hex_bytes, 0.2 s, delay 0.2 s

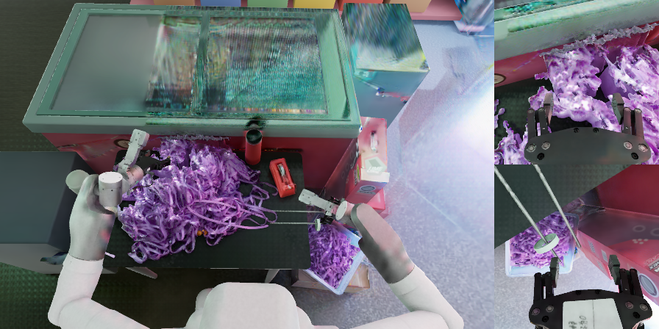R 301 1028 366, -3 92 40, 42 -35 84, 61. L -298 911 516, 24 60 76, 96 0 -29, 70. Camera 1128, 1 88 47, 100 -1 0

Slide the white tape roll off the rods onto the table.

82A77C88587D6ED6C9318800800800800800800000
